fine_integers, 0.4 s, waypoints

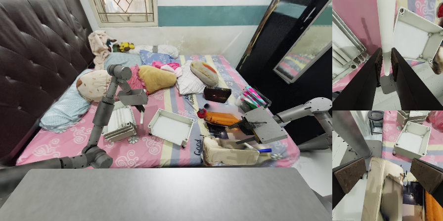R 345 -355 287, -2 71 -71, 100 4 0, 78. L 545 153 250, 8 -24 -97, -16 -96 22, 14. Base. Head 0 49. Camera 82 -2 774, 66 -1 -75, -1 -100 0
34480,-35459,28685,-17219,-17877,-7209,7800,54454,15265,25042,28967,-2261,1454,1407,0,0,0,4,8499

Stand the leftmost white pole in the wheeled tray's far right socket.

34483,-35461,28686,-17236,-17855,-7196,7800,54159,1147,26288,27353,-6325,5457,776,-20,-1,-2,0,8490
